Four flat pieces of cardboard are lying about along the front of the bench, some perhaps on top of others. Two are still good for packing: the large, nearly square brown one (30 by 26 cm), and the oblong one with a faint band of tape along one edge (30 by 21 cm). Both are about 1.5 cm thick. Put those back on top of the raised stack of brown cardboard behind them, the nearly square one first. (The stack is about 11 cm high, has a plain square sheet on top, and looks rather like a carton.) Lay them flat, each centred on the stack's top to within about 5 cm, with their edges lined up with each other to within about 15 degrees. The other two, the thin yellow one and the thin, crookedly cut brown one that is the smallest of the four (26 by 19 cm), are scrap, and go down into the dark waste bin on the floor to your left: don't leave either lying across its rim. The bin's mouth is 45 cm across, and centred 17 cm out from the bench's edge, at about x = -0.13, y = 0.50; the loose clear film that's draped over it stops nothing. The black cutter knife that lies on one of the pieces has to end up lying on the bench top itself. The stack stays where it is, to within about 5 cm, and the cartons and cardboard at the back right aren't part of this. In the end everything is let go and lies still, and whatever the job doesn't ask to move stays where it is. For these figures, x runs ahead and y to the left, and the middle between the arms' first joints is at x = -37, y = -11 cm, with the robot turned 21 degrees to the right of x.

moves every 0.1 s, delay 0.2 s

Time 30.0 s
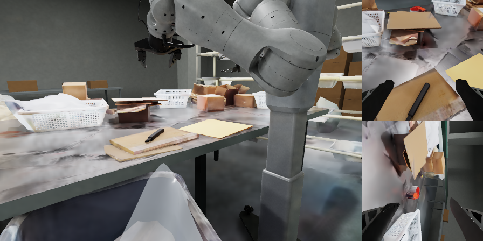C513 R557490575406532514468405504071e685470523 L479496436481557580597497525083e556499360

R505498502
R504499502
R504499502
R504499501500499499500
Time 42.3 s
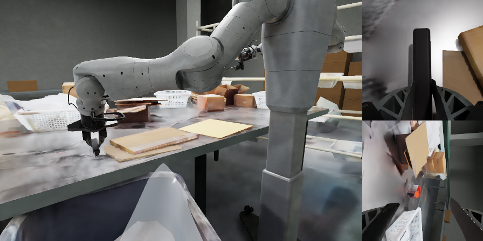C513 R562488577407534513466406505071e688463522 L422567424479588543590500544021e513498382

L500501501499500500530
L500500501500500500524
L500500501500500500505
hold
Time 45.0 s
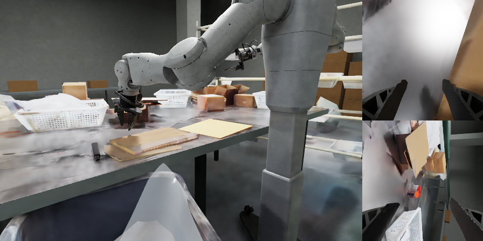C513 R562488577407534513466406505071e688463522 L440559470477593529580535451049e507497391

L515497527498514506500e497500509
L506498511499506502500e499500505
L501498504
L500499502
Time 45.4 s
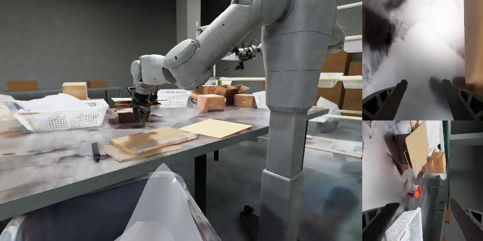C513 R562488577407534513466406505071e688463522 L448559485474592531559540430049e506497396

hold
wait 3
L501505498
L503510496
L505515494500499500500
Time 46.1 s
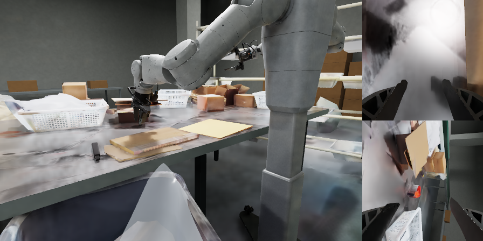C513 R562488577407534513466406505071e688463522 L448558485475592531558540429049e506497397

L506516494
L506516494
L504510496
L506505493
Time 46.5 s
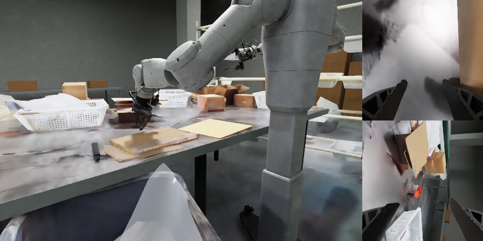C513 R562488577407534513466406505071e688463522 L449563484474591531558541430049e507498395

L508501490
L510501487
L509501486
L510502486
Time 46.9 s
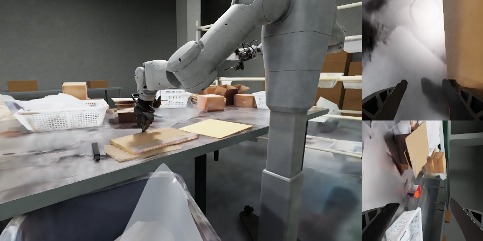C513 R562488577407534513466406505071e688463522 L452565481474591532559541430049e509498392

L510502486
L509501488
L508501488
L509501487
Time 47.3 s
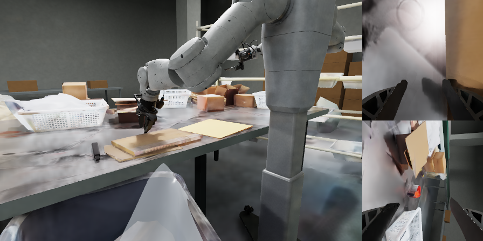C513 R562488577407534513466406505071e688463522 L456565477474591532559541430049e510497386

L510502486
L511502485
L511502485
L510502485
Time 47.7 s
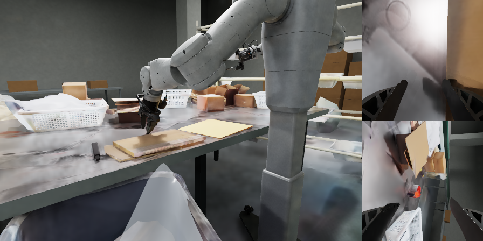C513 R562488577407534513466406505071e688463522 L459565473474591532559541430049e512496381

L509502488
L509502488
L510502487
L511502486
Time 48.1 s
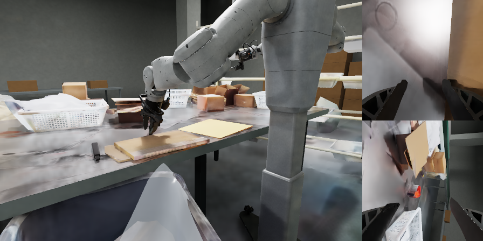C513 R562488577407534513466406505071e688463522 L462565468474591532558541430049e514494376

L512502485
L512502485
L511503486
L510503488
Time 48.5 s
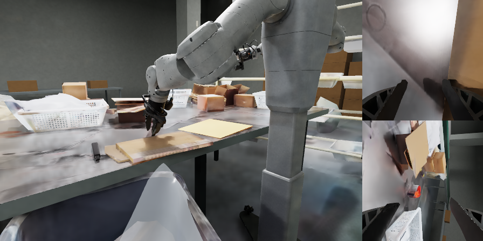C513 R562488577407534513466406505071e688463522 L466565464474591532558541430049e516492372

L507491492506500505500
L504478495512500510500
L515477481513500511500
L525480469513500510500
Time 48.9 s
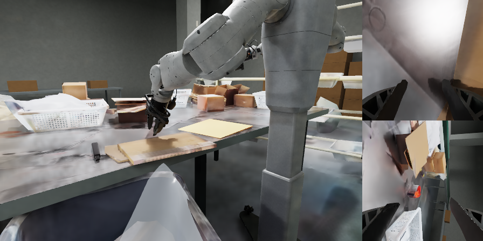C513 R562488577407534513466406505071e688463522 L468561461468587538556549433049e522489365

L531483461512500509500
L529482460512499509500
L528481461512498509500
L527481461512498509500
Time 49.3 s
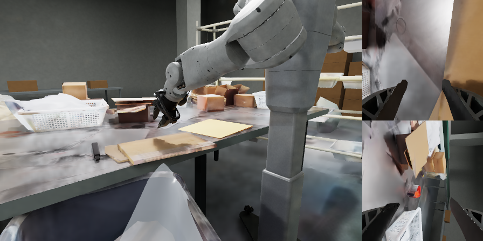C513 R562488577407534513466406505071e688463522 L475550453455570555544571445049e545482351

L527480462513499509500
L526479462513499509500e572475505
L525479461512498509500e570481514
L521479460513496509500
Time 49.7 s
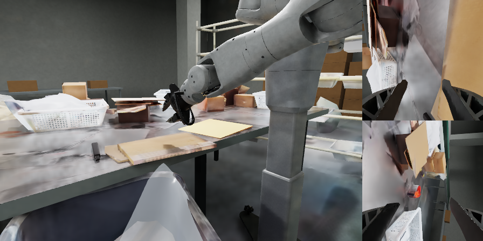C513 R562488577407534513466406505071e688463522 L486540440446549568531587461049e571471346

L513490475507497505500
L505501488e513497506
Le505502503
hold
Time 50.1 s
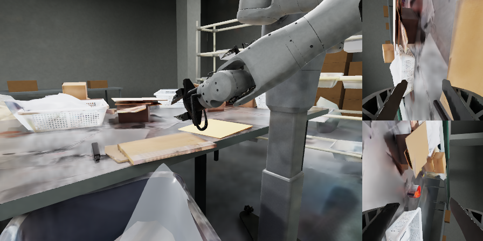C513 R562488577407534513466406505071e688463522 L493533429440534572522594474049e590465351

hold
hold
L498501498500500501500e501502501
L495506490500499504500e504509504
L492513478500498507500e508517509
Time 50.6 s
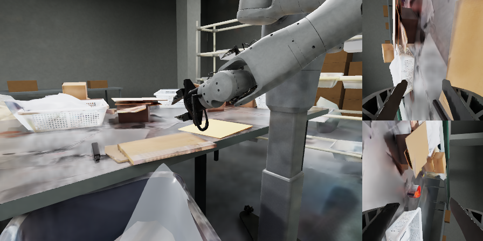C513 R562488577407534513466406505071e688463522 L493533429440534572522594474049e591466352

L493521469500497509500e511524514
L497529465501497508500e513529518
L506536467503497506500e513533522
L514541472504497504500e512534525
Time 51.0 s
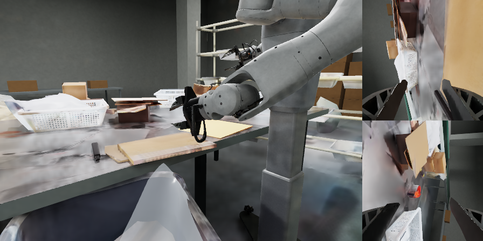C513 R562488577407534513466406505071e688463522 L491539420436527571512596474049e594473356

L523543480505498500500e511532527
L528541488507498498500e509529527
L528536495507498497500e507525525
L525529500506498496500e505519520
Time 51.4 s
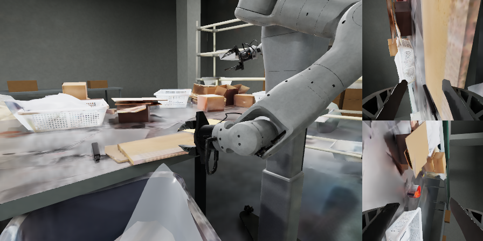C513 R562488577407534513466406505071e688463522 L499555410434521572508598480049e598485365

L515517502505499497500e503511513
L506507501e500505505
hold
hold
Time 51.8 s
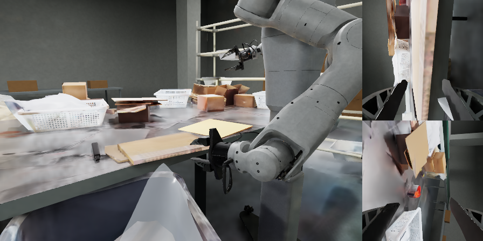C513 R562488577407534513466406505071e688463522 L508564410434518573512598487049e600491372

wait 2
L497504503505500505500
L494507507510500510500
L495509509509500507500
L492506511505500503500
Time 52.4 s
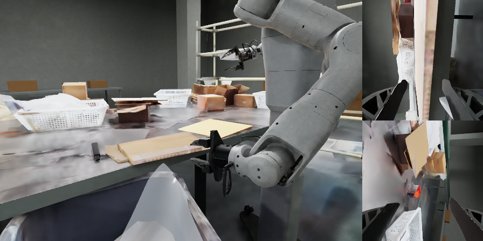C513 R562488577407534513466406505071e688463522 L507565410432510573507599492049e598494372

L491503512
L490501513
L490500513501501501500
L489499513
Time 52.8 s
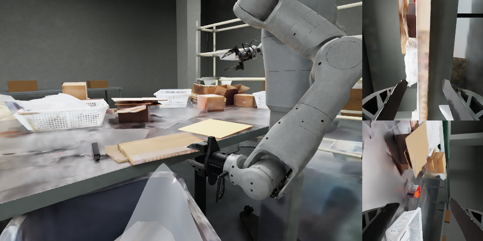C513 R562488577407534513466406505071e688463522 L504567414432503573502600498049e592500374

L489500513501501501500
L490500513
L493500510
L497500505501500501460
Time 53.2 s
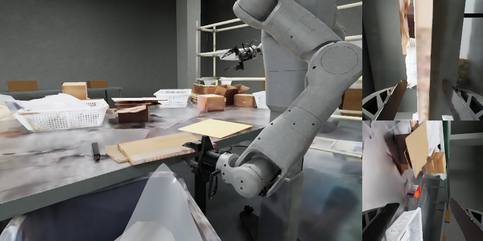C513 R562488577407534513466406505071e688463522 L500567418432501573501600499049e591502375

L499499503500500501460
L500500502500500500465
L500500501500500500484
L500500501500500500487
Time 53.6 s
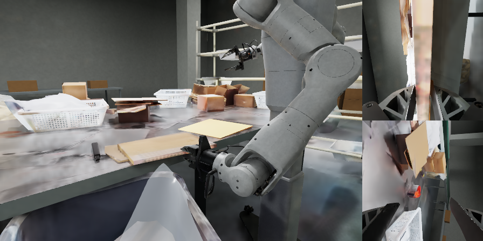C513 R562488577407534513466406505071e688463522 L499567420432500573500600500015e590503376

L501500501500500500487
L501500501500500500487
L496479508
L492459515
L485455526500501501490
L480465534
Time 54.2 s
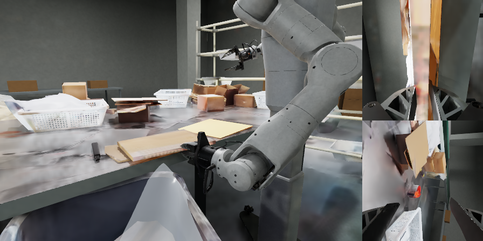C513 R562488577407534513466406505071e688463522 L497562423432501573501600500014e592502377

L476466541501502501490
L475465543
L475465543
L475464543501502502490e490511506
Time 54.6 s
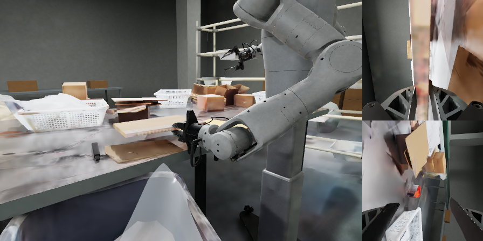C513 R562488577407534513466406505071e688463522 L489549436433502575502600499014e596501380

L475464544e485512504
L476464545501503502490
L476464545
L475464544
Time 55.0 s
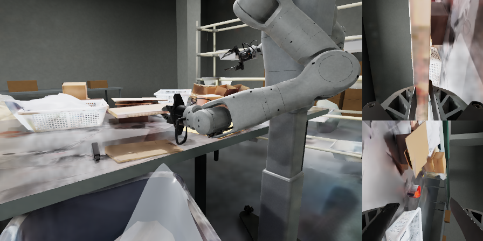C513 R562488577407534513466406505071e688463522 L479536453435502576501600499014e592506383

L475463545501502501490
L475462545501502501490
L485473527502501502490
L495486511502501502490
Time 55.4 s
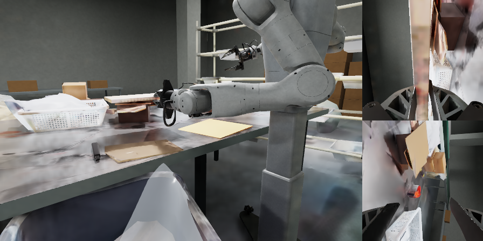C513 R562488577407534513466406505071e688463522 L469525470436503577502600498014e585513389

L499498501
hold
hold
hold
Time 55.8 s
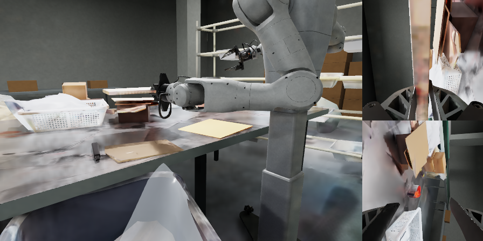C513 R562488577407534513466406505071e688463522 L466519474437500577500600500014e580516393

L499500506501501500490e496502501
L496501521503502498490e488506506
L494500542506503496490e476511513
L494498564508505495490e464514521
L496496581508508494490e454514528
L498494593506509494490e445512533
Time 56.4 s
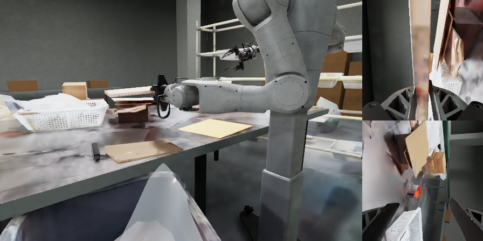C513 R562488577407534513466406505071e688463522 L464521486439499579505600506014e573518396

L499492598503510495490e438506537
L501493597498510497490e435499540
L497494588494508500490e435491541
L491496575491505502490e436483539
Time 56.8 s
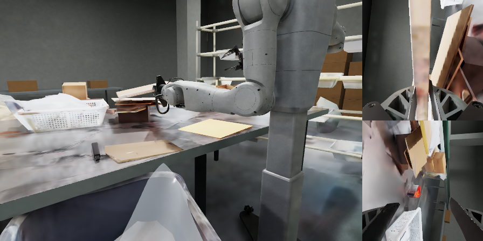C513 R562488577407534513466406505071e688463522 L462521522448500585516598510014e552522408

L480498558488501504490e440477535
L470497542487499506490e446473530
L463495526488496507490e454471525
L460494513489494507490e463473519
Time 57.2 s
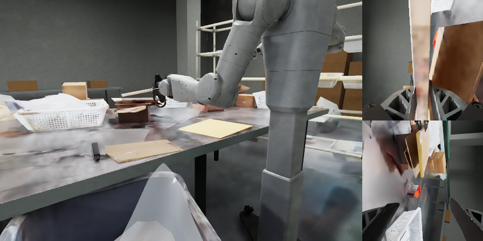C513 R562488577407534513466406505071e688463522 L457523549452512587516599495014e528516421

L466494505492495506490e474479513
L476494501496496504490e484486508
L489497500e493494503
L498499501
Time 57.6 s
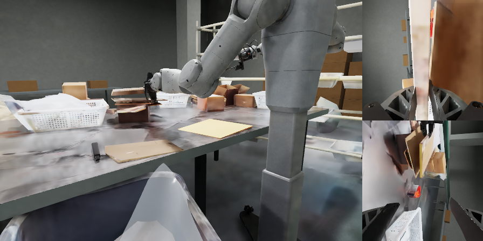C513 R562488577407534513466406505071e688463522 L443522553445520581509598482014e515507428

hold
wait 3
L501505500
L501511500
L503517501
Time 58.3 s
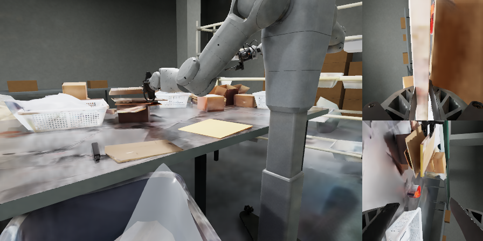C513 R562488577407534513466406505071e688463522 L441522553443520580508598482014e514505429

L504515501
L504509501499501499520
L502503500499501499520
L502502500499500499516
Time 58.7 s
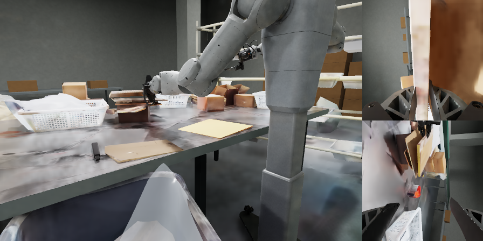C513 R562488577407534513466406505071e688463522 L442526553443520580508598482015e514506429

hold
hold
hold
hold
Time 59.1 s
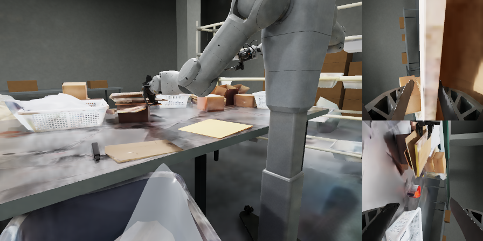C513 R562488577407534513466406505071e688463522 L442526553443521580509598481032e514506429

L500502501495500496534
L499504502489500491534
L496497504488500490520
L495494504488499491500
L495497504487499491500
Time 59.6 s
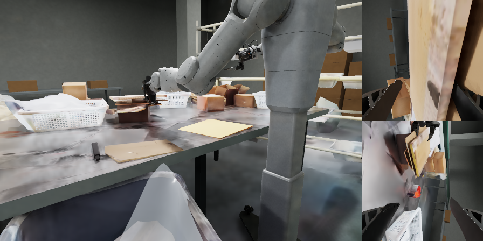C513 R562488577407534513466406505071e688463522 L443529554446535577518594470064e513504431

L495497504488499490500
L501495499493500494500
L505494494
L507500488499500499500
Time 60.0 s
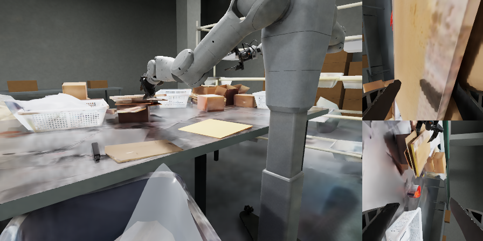C513 R562488577407534513466406505071e688463522 L442529554452555569531584455065e509498437

L507504485
L506501486
L506502487499499499500
L510488480499499499495
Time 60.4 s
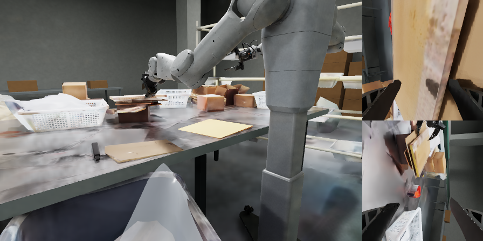C513 R562488577407534513466406505071e688463522 L445528550453556568532583454065e508499433

L516472473499500499495
L516463470
L516463470
L509479482
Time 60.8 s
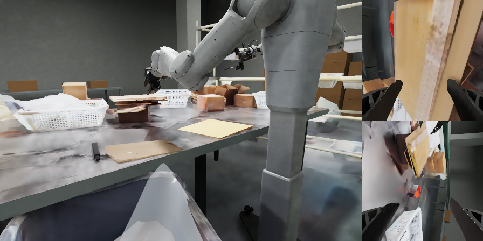C513 R562488577407534513466406505071e688463522 L451521542454558567533581453061e507500426

L501494494
L499502498
L499501498
L499501498
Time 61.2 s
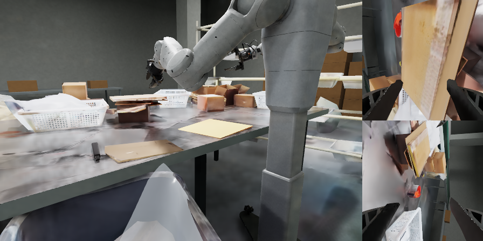C513 R562488577407534513466406505071e688463522 L454514537454558567533582453061e506500420

L499501499
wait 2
L514519502496502498500e504504502
L554561505486507492500e513511509
L603605503474513485500e524520517
L577573502482510489500e518514513
L585567494482512490500e521514513
